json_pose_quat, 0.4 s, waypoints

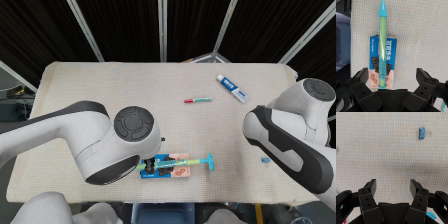R 367 -342 169, 0 0 -100, -100 -6 0, 60. L 255 52 220, 1 0 -100, 99 17 1, 85. Camera 152 -10 852, 37 1 -93, 5 -100 1
{"right": {"position": [0.367, -0.342, 0.169], "rotation": [0.002, 0.729, -0.684, -0.002], "gripper": 0.060}, "left": {"position": [0.255, 0.052, 0.220], "rotation": [0.006, 0.644, 0.765, 0.003], "gripper": 0.085}}

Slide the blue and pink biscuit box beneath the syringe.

{"right": {"position": [0.366, -0.342, 0.169]}, "left": {"position": [0.247, 0.057, 0.221], "rotation": [-0.003, 0.650, 0.760, 0.000]}}
